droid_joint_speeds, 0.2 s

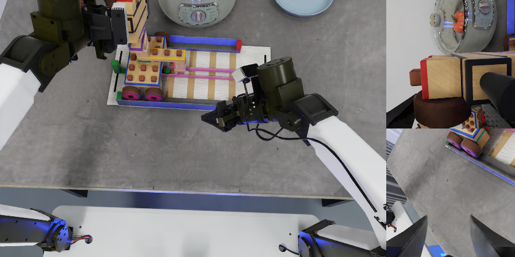R joints 26 78 59 -33 -39 13, 264 -54 174, 13 78 -62, 53 -58 -62, 42. L joints -20 88 84 -23 -4 84, 454 157 296, 84 -25 -48, -49 4 -87, 64. Camera -2 -28 795, 35 2 -94, 3 -100 -1

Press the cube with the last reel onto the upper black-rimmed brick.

[-0.13, 0.09, 0.11, -0.15, 0.35, -0.03, 0.51, 0.00, -0.03, -0.02, 0.00, -0.04, 0.00, 0.28]
